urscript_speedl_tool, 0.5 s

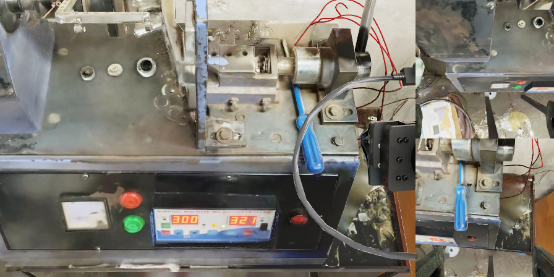R 226 514 249, -9 80 60, 99 4 10, 68. L -261 389 272, -1 89 46, 100 0 2, 98. Camera 1019, 2 90 43, 100 -2 0

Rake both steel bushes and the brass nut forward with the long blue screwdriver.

speedl(in_tool([-0.148, -0.081, 0.153, 0.10, 0.16, -0.10]), a=5) # right
rq_move(124) # right
speedl(in_tool([0.000, 0.000, 0.000, 0.00, 0.00, 0.00]), a=5) # left
rq_move(0) # left
